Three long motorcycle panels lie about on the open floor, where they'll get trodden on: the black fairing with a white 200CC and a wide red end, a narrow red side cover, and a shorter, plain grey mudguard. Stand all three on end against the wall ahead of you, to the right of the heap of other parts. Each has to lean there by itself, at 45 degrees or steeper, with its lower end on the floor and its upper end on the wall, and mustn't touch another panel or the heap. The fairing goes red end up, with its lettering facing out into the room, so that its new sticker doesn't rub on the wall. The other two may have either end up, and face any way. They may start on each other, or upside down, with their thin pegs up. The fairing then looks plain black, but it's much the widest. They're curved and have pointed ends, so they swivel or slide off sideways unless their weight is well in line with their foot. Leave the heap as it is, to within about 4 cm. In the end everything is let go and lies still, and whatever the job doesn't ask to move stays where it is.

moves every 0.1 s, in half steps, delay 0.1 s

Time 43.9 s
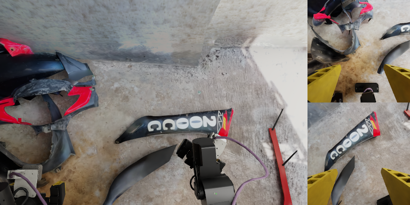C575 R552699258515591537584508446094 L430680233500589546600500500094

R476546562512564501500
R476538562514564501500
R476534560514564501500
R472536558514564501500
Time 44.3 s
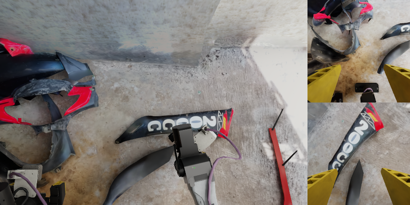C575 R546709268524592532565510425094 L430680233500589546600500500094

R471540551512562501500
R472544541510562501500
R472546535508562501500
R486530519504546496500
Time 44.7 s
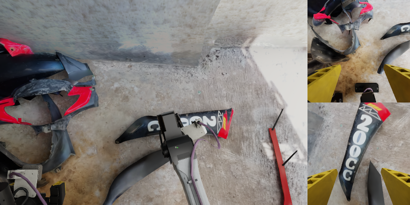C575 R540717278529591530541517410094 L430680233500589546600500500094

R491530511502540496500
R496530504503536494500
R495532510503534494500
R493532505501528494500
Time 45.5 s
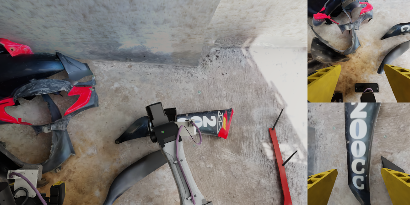C575 R535727284534591525512522403094 L430680233500589546600500500094

R508522501497508490500
R508524501497508490500
R508522503499506492500
R508514501499504492500
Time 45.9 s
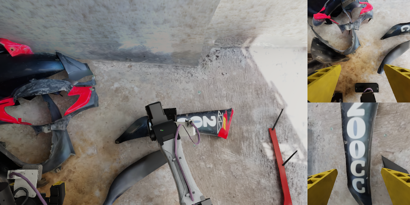C575 R535730285535591523508522403094 L430680233500589546600500500094

R508508499499504492500
R509508495497502492500
R509508495497502490500
R509508495497502490500
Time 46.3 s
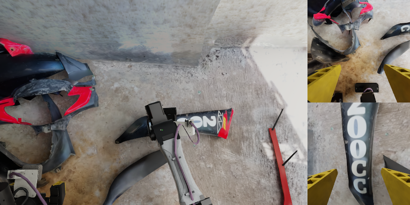C575 R535730285535590525508523403094 L430680233500589546600500500094

R509508493495502489500
R507508493495502491500
R505506492495500493500
R503498494
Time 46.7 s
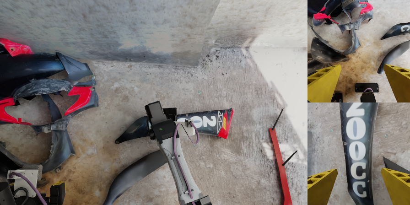C575 R536732285538590523507522403094 L430680233500589546600500500094

R500492498
R498494500
hold
hold
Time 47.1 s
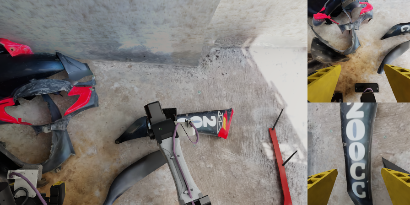C575 R536731285539589523508521403094 L430680233500589546600500500094

hold
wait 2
R495504512
R490508521
R492510523502498502500
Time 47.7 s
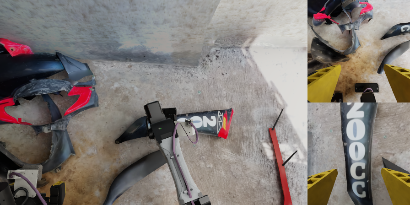C575 R536731287539589523508522403094 L430680233500589546600500500094

R496512516
R503514508502498502500
R505518511
R509526511
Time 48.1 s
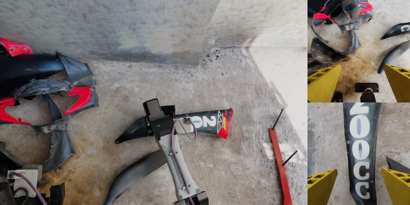C575 R535733288539589523508522403094 L430680233500589546600500500094

R513530511
R517530512
R517530514
R519532514
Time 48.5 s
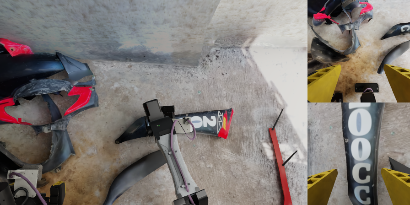C575 R535736288539589524509522403094 L430680233500589546600500500094

R521530514
R519534512
R517534512
R513530509
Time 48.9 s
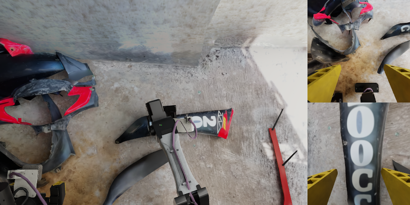C575 R537739290539589524509523403094 L430680233500589546600500500094

R518534504496500502500
R520538504
R524544502
R524544502494502501500
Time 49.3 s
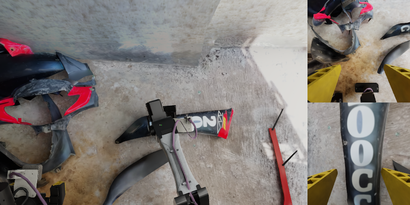C575 R537739290539589524509523403094 L430680233500589546600500500094

R526548501494502499500
R528552499492502499500
R528552499492502499500
R528550499492502499500
R528550499492502499500
R528550499492502499500
R528550499492502499460
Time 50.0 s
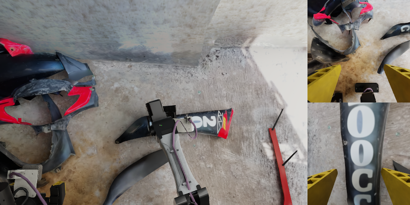C575 R537740290539589525509523403094 L430680233500589546600500500094

R528552499492502499460
R525546510498504502460
R527540517502504504460
R521542514500504504460
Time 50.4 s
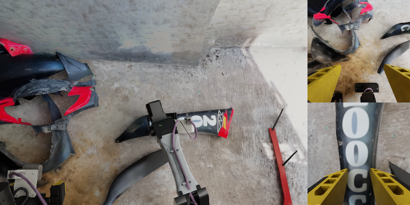C575 R538740288540589522510520403037 L430680233500589546600500500094

R500500500500500500473
R500500500500500500489
hold
R502502504
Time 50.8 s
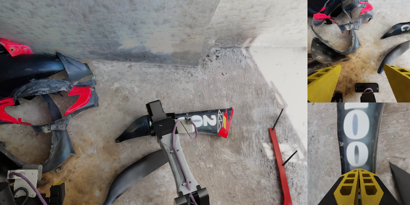C575 R538739288541588523510520403000 L430680233500589546600500500094

R500496502
R498492500
R499488506500504504540
R501488510497506506540
R501492508497506506540
R504502498495504506540
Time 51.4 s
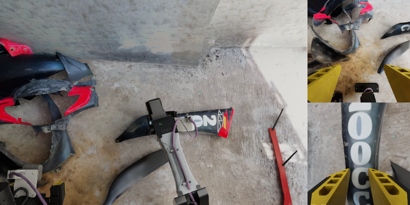C575 R538737290540588524509522403042 L430680233500589546600500500094

R505508490494504503540
R503508492495502506528
R502508496497502506512
R504506498497502506500
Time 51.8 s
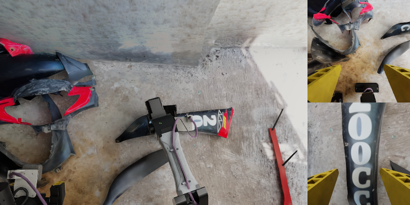C575 R538737290541589522509520403091 L430680233500589546600500500094

R500506498
R500504498
R502504498
R502502498
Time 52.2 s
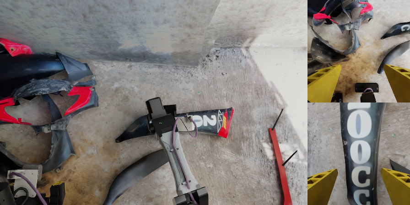C575 R537737289539590522508520402093 L430680233500589546600500500094

hold
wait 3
R504504498
R508506497
R510508499
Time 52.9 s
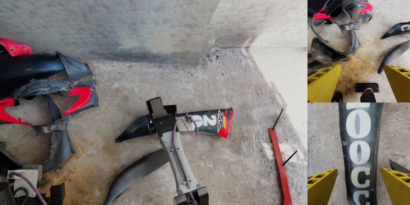C575 R538738289539590520508519402093 L430680233500589546600500500094

R507504507
R505498515506500501500
R502498516508498501500
R503502514506498501500
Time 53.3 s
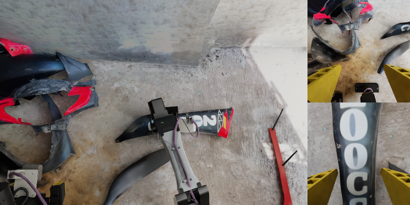C575 R539740288539590518507517402093 L430680233500589546600500500094

R505508515
R507508515
R506514517
R507516515
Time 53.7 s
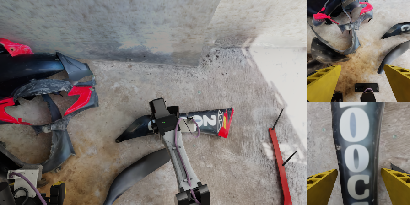C575 R540742289539590519506518402093 L430680233500589546600500500094

R505518513
R505518511
R505518511
R505516511
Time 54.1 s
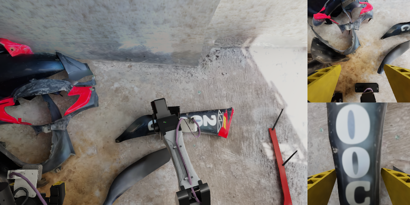C575 R542744289539590519506518402093 L430680233500589546600500500094

R503512510
R501508508
R499502512
R497500510
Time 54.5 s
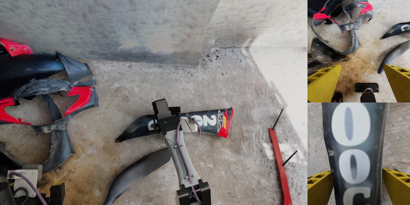C575 R542746289539590519506518402093 L430680233500589546600500500094

R499500508
R499500508
R499500506
R499500506
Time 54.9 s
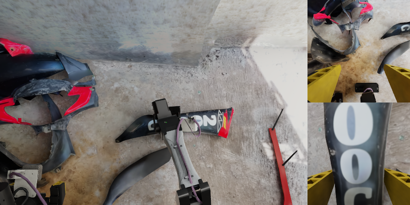C575 R542746290539590520507519402093 L430680233500589546600500500094

R500500502
hold
hold
R500500500498500498460
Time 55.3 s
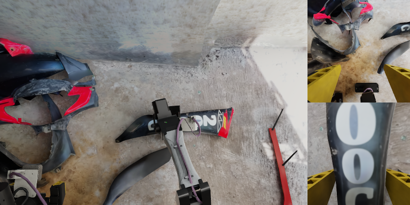C575 R542746291539590521508520402093 L430680233500589546600500500094

R500500500498500498460
R500498500498500498460
R500498500498500498460
R500498500500500500460
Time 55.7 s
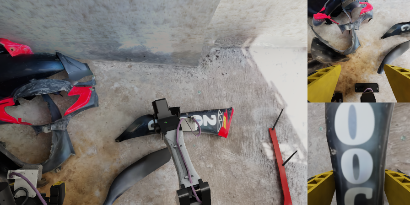C575 R542746290539590521508519402083 L430680233500589546600500500094

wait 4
R500474498
R500448496
R496404496502496496490
R492364501509492493490
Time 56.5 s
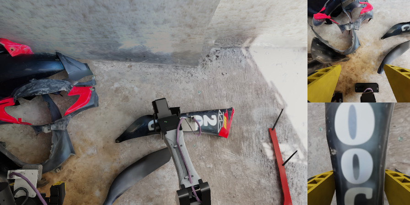C575 R542743290539590520508518402083 L430680233500589546600500500094

R477362512517480488490
R466374517524470480490
R452388521529462473490
R445380533537460473490
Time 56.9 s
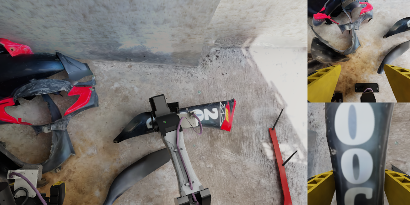C575 R539732292540588527517521404083 L430680233500589546600500500094

R446370543545460472490
R449364549549460473490
R453360548549460473490
R452354543549460475490
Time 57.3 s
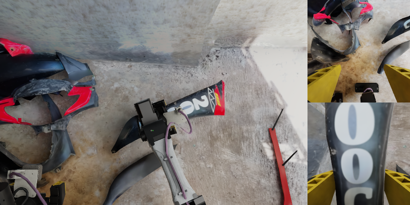C575 R528723297542578547544528415083 L430680233500589546600500500094

R452346538549458475490
R455338532549458475490
R469356525544470482490
R476348522544470484490
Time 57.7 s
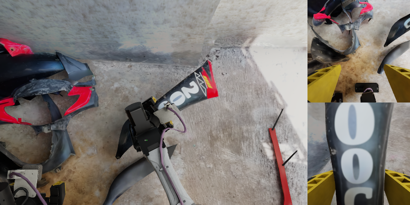C575 R521713300537568564565530430083 L430680233500589546600500500094

R478340520546468484490
R483358514539476490490
R479340514543472490490
R476328516547466491490
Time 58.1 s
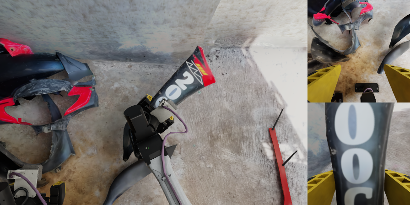C575 R519705301533561572576528441083 L430680233500589546600500500094

R481348510543472494490
R475338512547468495490
R468332517551464495490
R471354513544470500490
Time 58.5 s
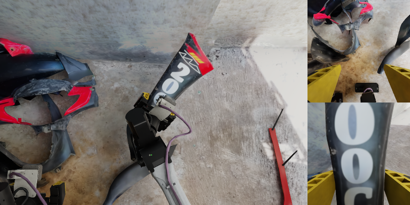C575 R517695303526552581586526456083 L430680233500589546600500500094

R460346516550466501490
R452338519554462503490
R460352514550468505490
R446348515554466507490
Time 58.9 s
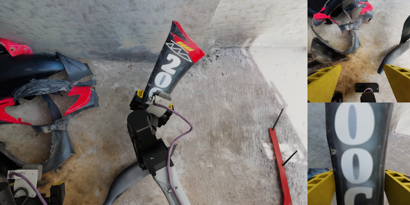C575 R512688306515544589593524472083 L430680233500589546600500500094

R459360506549476511490
R445354511553470511490
R451364505549474513490
R431366509551468511490
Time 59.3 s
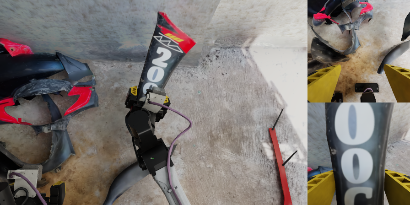C575 R508683309506535593596524485083 L430680233500589546600500500094

R412374512555464511490
R414382512551466511490
R404402519551464513490
R401414524549464513490
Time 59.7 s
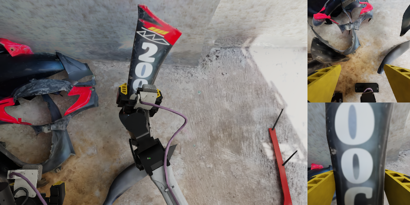C575 R499678311493525596597524501083 L430680233500589546600500500094

R401412524551466515490
R411420525547470515490
R425420523545474516490
R440420520541480516490
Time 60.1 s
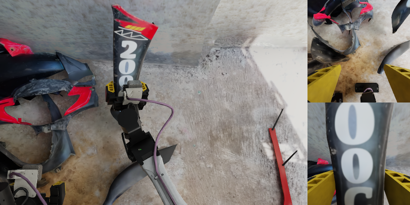C575 R487685317481520596596523515083 L430680233500589546600500500094

R450416517538482518490
R459410510536486518490
R467404509536488518490
R473402505534490517490
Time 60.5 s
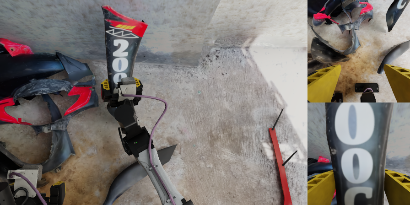C575 R482691321476519595596522519083 L430680233500589546600500500094

R477402506534492517490
R482404504532492517490
R483406506532492517490
R485408507532492517490
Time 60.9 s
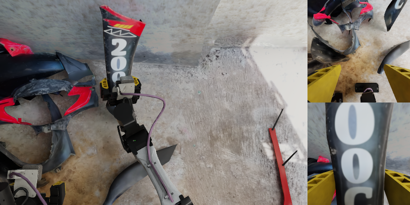C575 R481693323475518595595522520083 L430680233500589546600500500094

R487408509532494517490
R489404507532494517490
R490398503532494517490
R490394499532494517490
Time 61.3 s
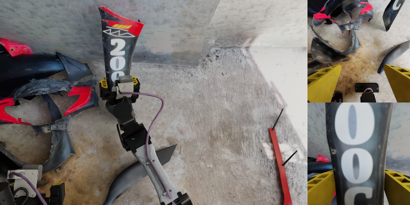C575 R480695324475519595595522521083 L430680233500589546600500500094

R490390499532494517490
R490392499532494517490
R490392499532494517490
R490400497530494517490
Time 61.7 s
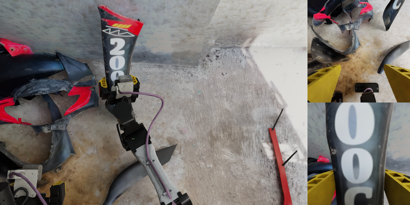C575 R479693324474516595595522522083 L430680233500589546600500500094

R494418497525496514490
R498438496519498510490
R500452496515500508490
R502464496512500505490
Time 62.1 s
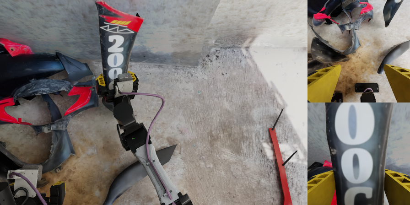C575 R478686325472507596593525526083 L430680233500589546600500500094

R504472496508500505490
R504482496
R502488496
R501492494
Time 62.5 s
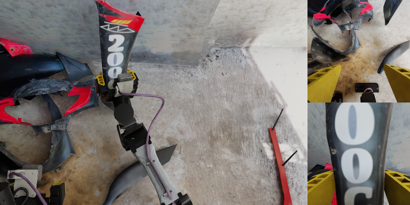C575 R478683325471503596593525527083 L430680233500589546600500500094

R502494496
R502494496
R502494496
R500498496
hold
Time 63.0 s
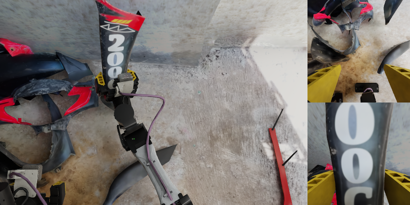C575 R478681324471502596593526527083 L430680233500589546600500500094

R502510500
R500514502
R500514502
R498512502
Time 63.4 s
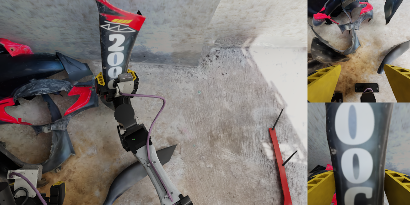C575 R478681324471502596593526527083 L430680233500589546600500500094

R500510502
R499524512494500499490
R500536522494498499490
R498538522494498499490
R497544528492498499490
R497552532492500499490
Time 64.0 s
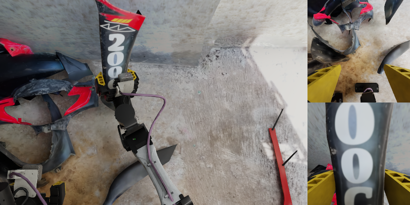C575 R478680324470502596592526528083 L430680233500589546600500500094

R495562534490500499490
R493570531488498499490
R493568527488498499490
R493562525490498499490
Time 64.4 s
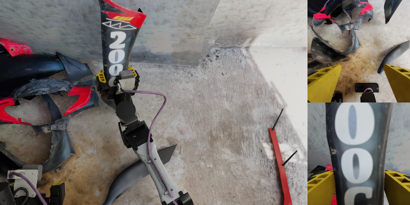C575 R479683327470503595592527528083 L430680233500589546600500500094

R493556525492500499490
R493554527492500499490
R496552524494500499490
R496550522492500497490
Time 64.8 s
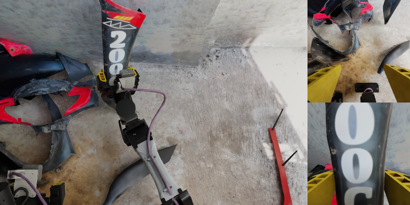C575 R478684328470504595592528528083 L430680233500589546600500500094

R496548518492500497490
R496546518494500497490
R496546518494500497490
R496546518494500497490
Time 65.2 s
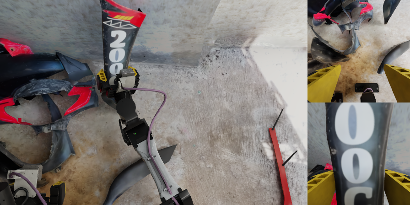C575 R478685329469504595592528528083 L430680233500589546600500500094

R497542514494500497490
R499530508
R500512504
R500508502
